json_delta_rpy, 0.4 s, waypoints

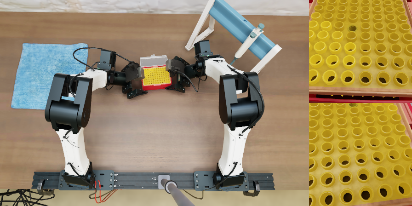R 418 -58 22, 4 78 -62, 100 -3 3, 95. L 397 49 19, 11 -84 -53, -99 -14 1, 96. Camera 28 12 899, 30 -1 -95, 1 -100 2

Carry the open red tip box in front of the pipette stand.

{"right": {"position": {"x": -5.7, "y": 3.9, "z": -0.4}, "rotation": {"roll": 1.0, "pitch": 2.0, "yaw": 0.5}}, "left": {"position": {"x": 0.4, "y": 0.4, "z": -0.6}, "rotation": {"roll": 0.2, "pitch": 0.0, "yaw": 0.1}}}
